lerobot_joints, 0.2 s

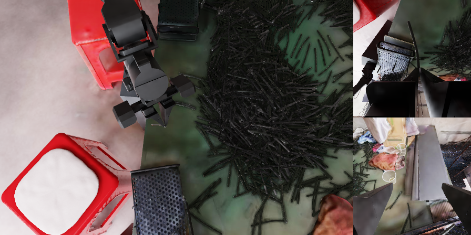R joints -1 70 73 -44 0 0, 352 -335 267, 75 -2 -66, -2 -100 1, 86. L joints -61 51 58 -62 0 173, 109 129 204, 27 -50 -82, 83 56 -6, 1. Camera 153 -1 747, -2 26 -97, 100 9 0
{"right_j1.pos": -0.6, "right_j2.pos": 70.1, "right_j3.pos": 73.1, "right_j4.pos": -44.2, "right_j5.pos": 0.3, "right_j6.pos": -0.1, "right_grip.pos": 100, "left_j1.pos": -61.5, "left_j2.pos": 51.2, "left_j3.pos": 58.4, "left_j4.pos": -62.3, "left_j5.pos": -0.1, "left_j6.pos": 173.3, "left_grip.pos": 2}

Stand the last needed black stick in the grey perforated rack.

{"right_j1.pos": -0.6, "right_j2.pos": 70.1, "right_j3.pos": 73.1, "right_j4.pos": -44.2, "right_j5.pos": 0.3, "right_j6.pos": -0.1, "right_grip.pos": 100, "left_j1.pos": -70.1, "left_j2.pos": 48.7, "left_j3.pos": 57.9, "left_j4.pos": -56.9, "left_j5.pos": -6.1, "left_j6.pos": 173.3, "left_grip.pos": 0}
